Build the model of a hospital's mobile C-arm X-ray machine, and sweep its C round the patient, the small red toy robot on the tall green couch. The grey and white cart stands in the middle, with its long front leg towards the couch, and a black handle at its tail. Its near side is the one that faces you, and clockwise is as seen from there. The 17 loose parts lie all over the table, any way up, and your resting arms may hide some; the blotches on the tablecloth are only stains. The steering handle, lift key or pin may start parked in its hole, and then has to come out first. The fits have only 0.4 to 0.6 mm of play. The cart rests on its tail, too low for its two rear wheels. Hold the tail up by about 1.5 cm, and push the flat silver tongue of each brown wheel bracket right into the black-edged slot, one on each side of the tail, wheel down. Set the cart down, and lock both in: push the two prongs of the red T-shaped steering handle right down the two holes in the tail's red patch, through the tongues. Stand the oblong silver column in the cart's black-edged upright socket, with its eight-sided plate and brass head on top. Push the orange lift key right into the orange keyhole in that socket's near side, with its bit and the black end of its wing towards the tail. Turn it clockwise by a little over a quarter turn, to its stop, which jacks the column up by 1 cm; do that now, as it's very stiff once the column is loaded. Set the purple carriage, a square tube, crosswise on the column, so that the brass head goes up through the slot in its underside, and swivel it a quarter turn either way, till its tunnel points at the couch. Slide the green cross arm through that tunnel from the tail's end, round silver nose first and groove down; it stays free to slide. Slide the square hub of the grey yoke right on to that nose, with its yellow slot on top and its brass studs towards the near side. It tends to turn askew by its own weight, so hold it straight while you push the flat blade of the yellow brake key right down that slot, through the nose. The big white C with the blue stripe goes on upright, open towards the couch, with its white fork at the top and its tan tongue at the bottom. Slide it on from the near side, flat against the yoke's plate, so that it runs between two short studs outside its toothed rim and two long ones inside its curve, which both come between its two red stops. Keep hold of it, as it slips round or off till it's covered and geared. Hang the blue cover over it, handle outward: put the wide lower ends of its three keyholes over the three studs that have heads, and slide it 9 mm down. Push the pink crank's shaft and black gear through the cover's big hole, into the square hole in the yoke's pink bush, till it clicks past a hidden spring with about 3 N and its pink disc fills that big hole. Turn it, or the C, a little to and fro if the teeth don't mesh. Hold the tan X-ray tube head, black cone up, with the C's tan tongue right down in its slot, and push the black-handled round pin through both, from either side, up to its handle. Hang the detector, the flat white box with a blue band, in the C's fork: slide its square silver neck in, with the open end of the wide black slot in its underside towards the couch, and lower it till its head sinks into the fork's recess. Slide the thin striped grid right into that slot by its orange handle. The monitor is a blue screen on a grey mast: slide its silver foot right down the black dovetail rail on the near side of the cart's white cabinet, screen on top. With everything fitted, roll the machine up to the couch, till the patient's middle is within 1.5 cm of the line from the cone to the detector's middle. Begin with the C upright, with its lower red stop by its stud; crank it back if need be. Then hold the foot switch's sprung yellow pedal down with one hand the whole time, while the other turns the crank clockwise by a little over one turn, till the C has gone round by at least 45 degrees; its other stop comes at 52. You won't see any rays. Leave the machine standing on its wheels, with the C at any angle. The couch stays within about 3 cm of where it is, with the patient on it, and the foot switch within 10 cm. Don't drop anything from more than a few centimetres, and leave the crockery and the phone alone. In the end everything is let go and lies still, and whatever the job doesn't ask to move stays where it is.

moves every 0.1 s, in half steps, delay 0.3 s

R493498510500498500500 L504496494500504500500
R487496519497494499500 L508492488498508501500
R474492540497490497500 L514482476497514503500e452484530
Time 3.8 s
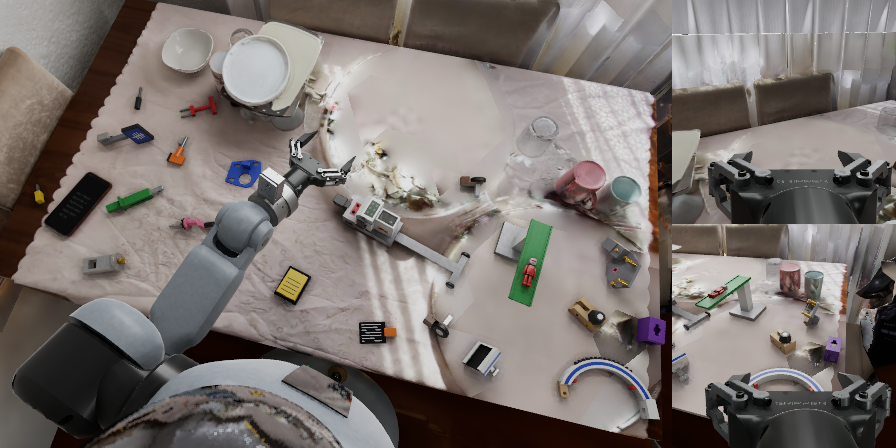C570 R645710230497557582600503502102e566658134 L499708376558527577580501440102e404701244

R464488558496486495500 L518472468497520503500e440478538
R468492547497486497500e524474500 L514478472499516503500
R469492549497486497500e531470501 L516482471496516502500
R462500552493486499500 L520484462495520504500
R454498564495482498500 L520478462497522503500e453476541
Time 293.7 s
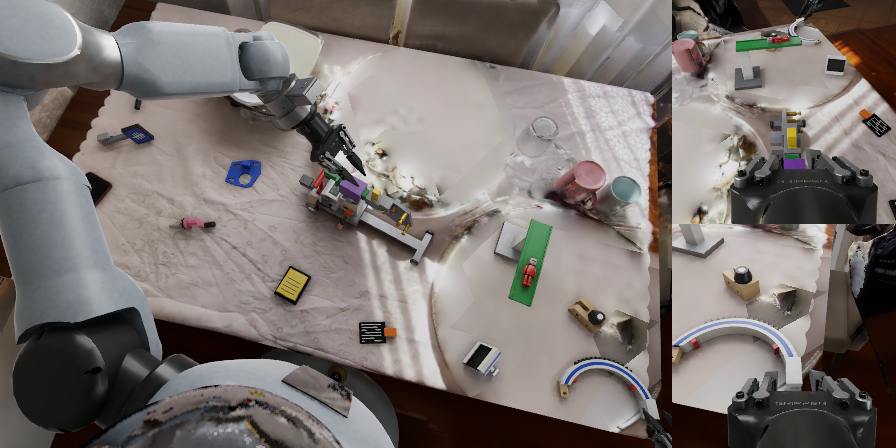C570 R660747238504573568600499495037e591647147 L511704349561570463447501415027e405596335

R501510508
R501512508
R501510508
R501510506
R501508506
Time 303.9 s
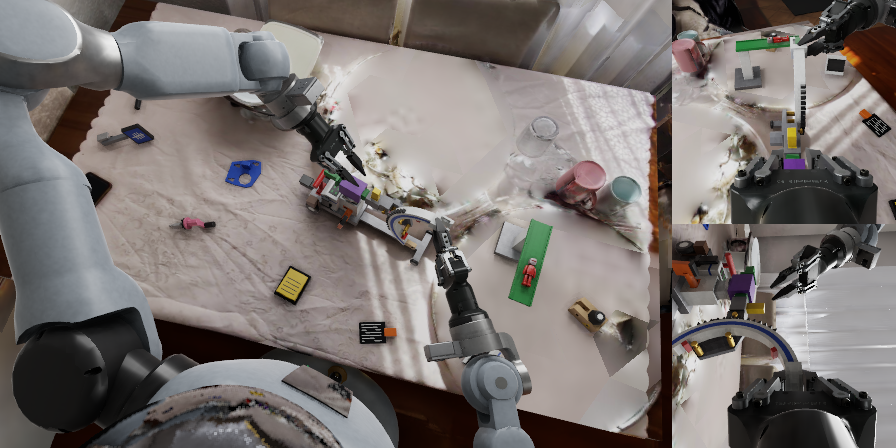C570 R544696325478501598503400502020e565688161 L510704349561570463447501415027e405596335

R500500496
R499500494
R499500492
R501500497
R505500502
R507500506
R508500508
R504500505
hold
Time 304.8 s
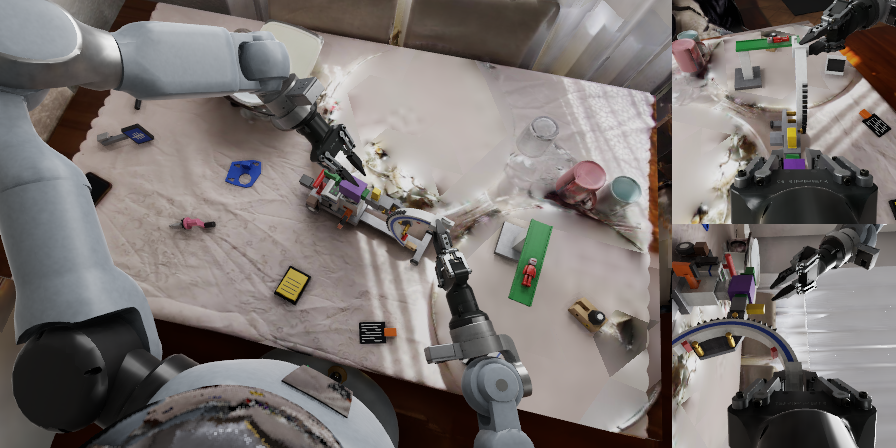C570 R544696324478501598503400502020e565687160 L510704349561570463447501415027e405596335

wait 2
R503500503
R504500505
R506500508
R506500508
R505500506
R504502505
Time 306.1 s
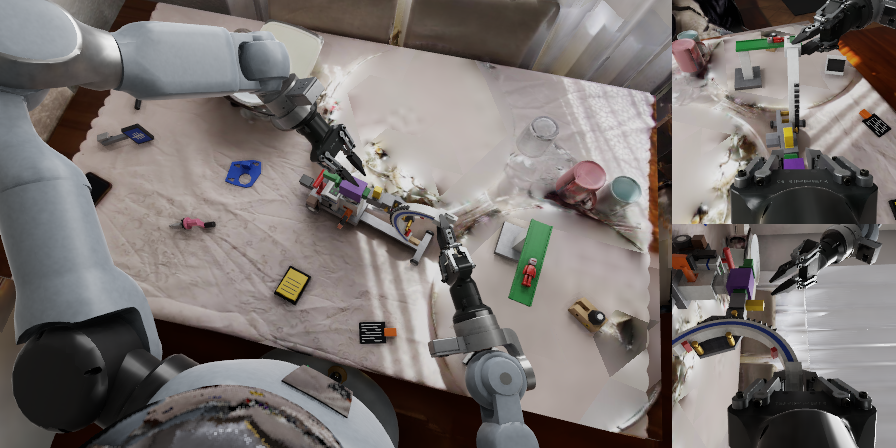C570 R546696327478501598503400502020e566689163 L510704349561570463447501415027e405596335

R503502507497498499490
R503500507
R502498505
hold
hold
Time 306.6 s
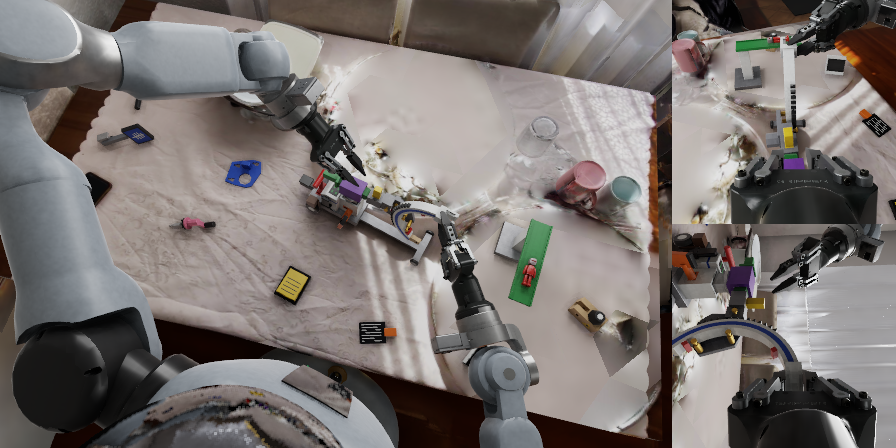C570 R547696328477502597503400503020e567689164 L510704349561570463447501415027e405596335

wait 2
R498500496
R497500493
R496500491500496500490
R496500491
R500500496500494500490
R500500496498492501490
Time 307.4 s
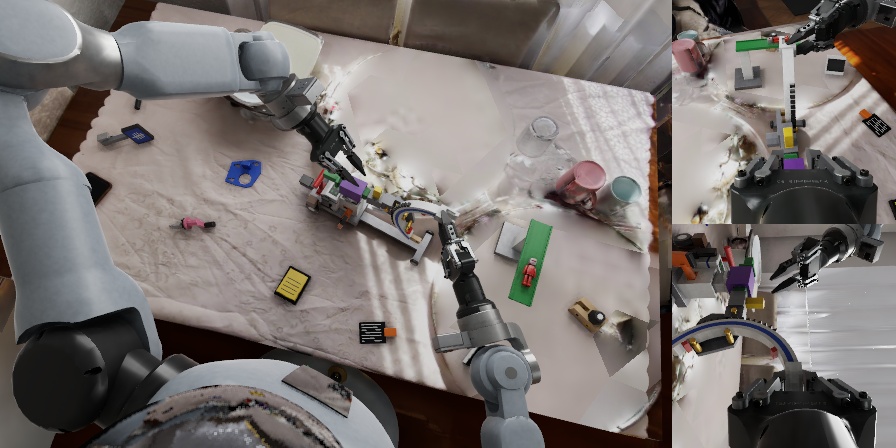C570 R546696328476502597503400503020e567689165 L510704349561570463447501415027e405596335

R505500498497494499490
R504498500499494498490
R504498505
R510498509
R508500508
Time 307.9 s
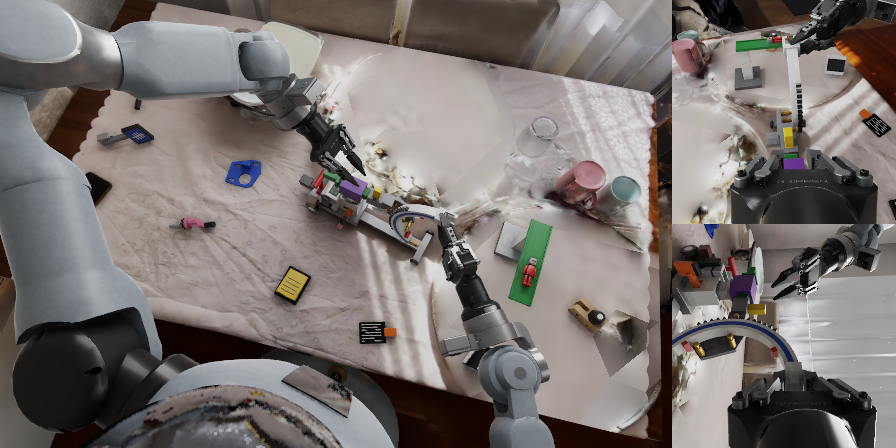C570 R546696327470503595503400504020e570687165 L510704349561570463447501415027e405596335

R505500506
R504500505
hold
hold
hold
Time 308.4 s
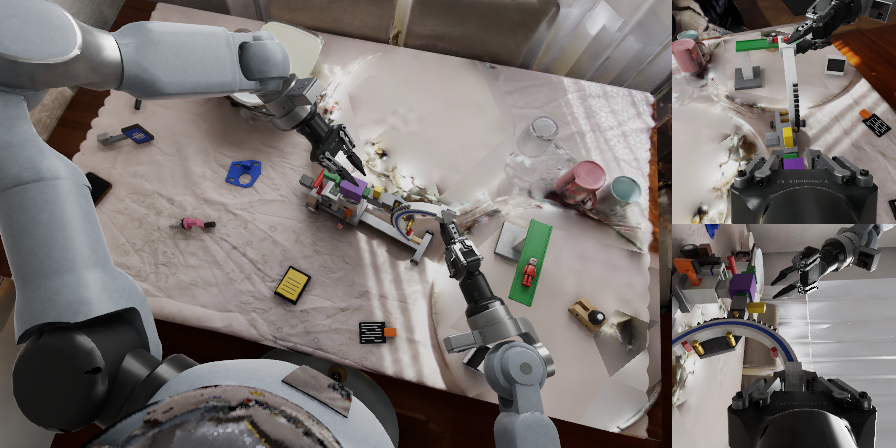C570 R547695328469503595502400504020e571688166 L510704349561570463447501415027e405596335

R503500503
R504500505
R506500508
R507500510
R505500506
R504502505
R502502505
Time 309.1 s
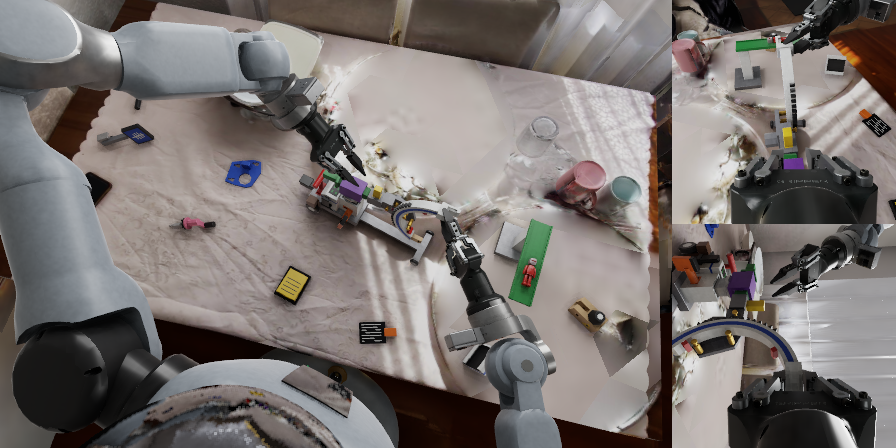C570 R548695330469503595503400504020e571688168 L510704349561570463447501415027e405596335

R502500505
R502500505500498500490
R504500505
R505500506498498501490
R504500509
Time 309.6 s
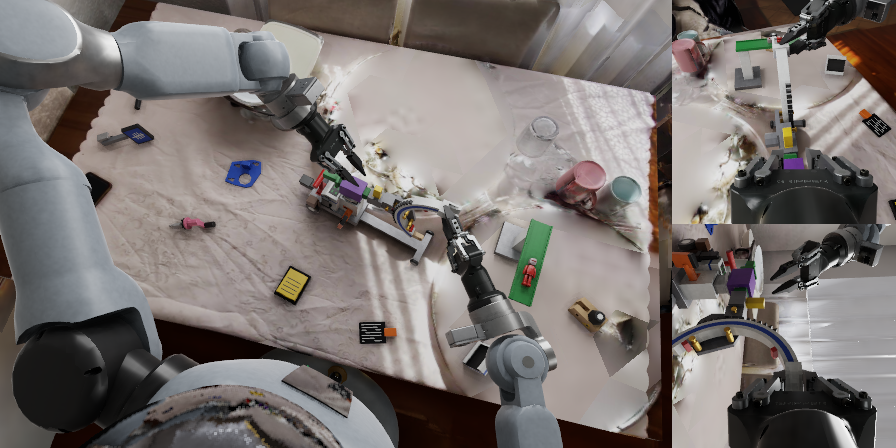C570 R548696331469503595503400504020e572689169 L510704349561570463447501415027e405596335

R503500507
R502502505
hold
hold
hold
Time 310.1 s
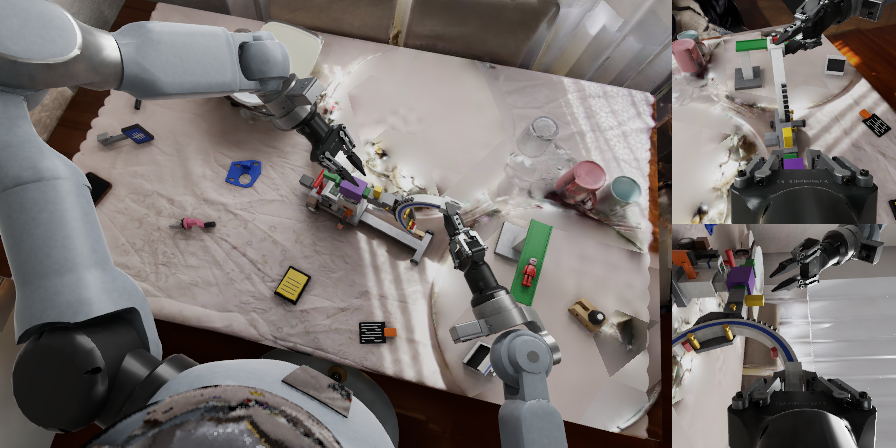C570 R549696333468504595503400505020e573689171 L510704349561570463447501415027e405596335

hold
R503500501500498500490
hold
R503498501
R502498504500498500490
R502498504
R503498501500498500490
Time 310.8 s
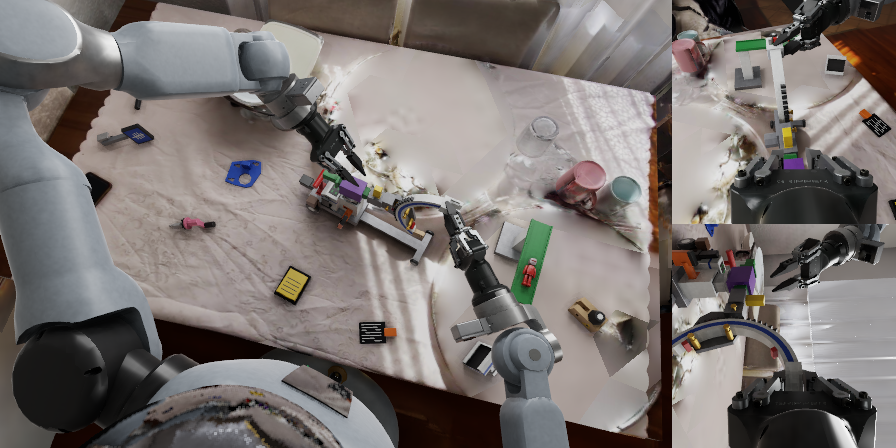C570 R549696333467504594503400505020e573689172 L510704349561570463447501415027e405596335

R503500501
hold
R500500500
hold
hold
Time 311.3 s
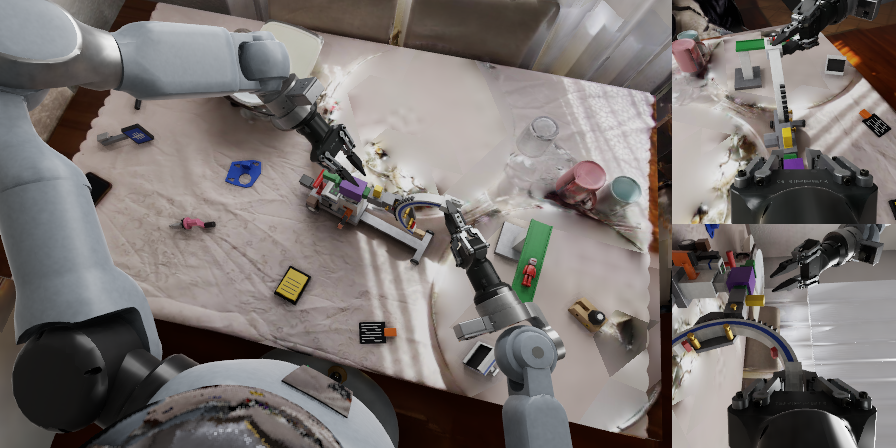C570 R549696334465504594503400505020e574689172 L510704349561570463447501415027e405596335

R500498500500500500509
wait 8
L490498498504500498500
L479496496506500495500
L456492489513502490500
L437488486518506487500
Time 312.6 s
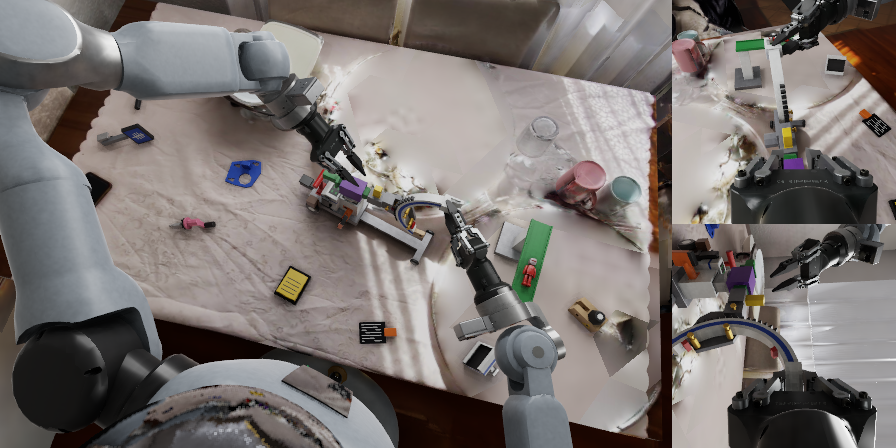C570 R549696334465504594503400505020e574689173 L510704350561571464447502415027e402596333

L453490484511504491500
L456488485514504492500
L442484488521506488500
L438484488521504488500
L440486489525506491500
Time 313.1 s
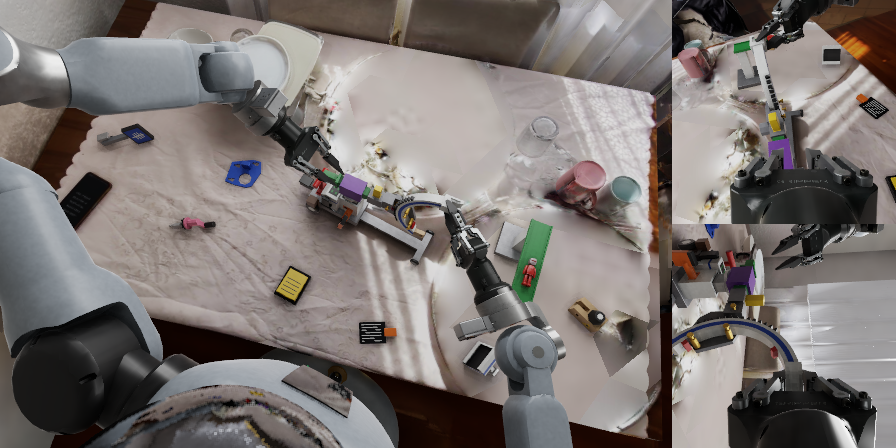C570 R549696334465504594503400505020e574689173 L497702349566570472445518418027e385599324

L441482496527508492500
L456486495520506496500
L462486504524506500500
L454484514534508502500
L459484521536508506500
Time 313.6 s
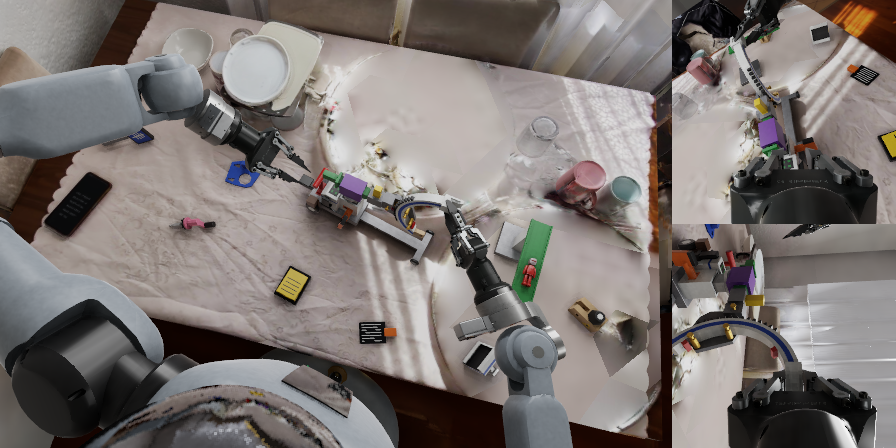C570 R549696334465504594503400505020e574689173 L480699349569571484444539427027e364612307

L468484527535510511500
L472488530533512514500
L471498528531514517500
L468510527531516517500
L467518524530518517500
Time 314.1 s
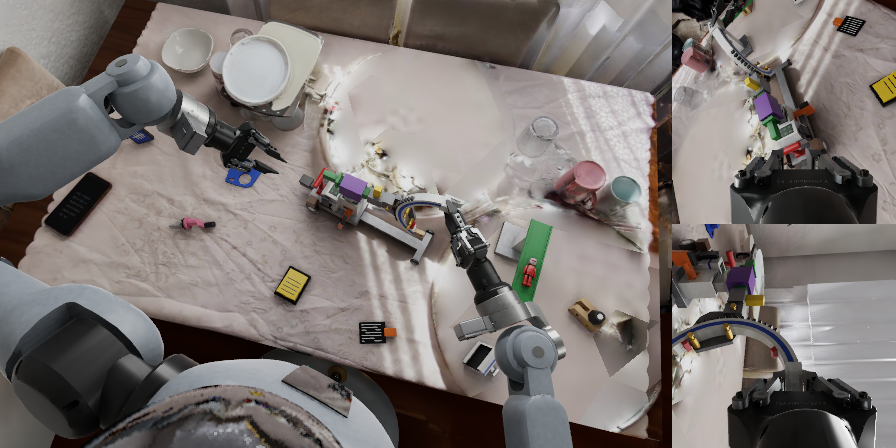C570 R549696334465504594503400505020e574689173 L469698354562578500435552444027e356631293

L464536518528518518500
L464544518529520520500
L468556512524520520505
L471560509522520519505
L482542499512512512500
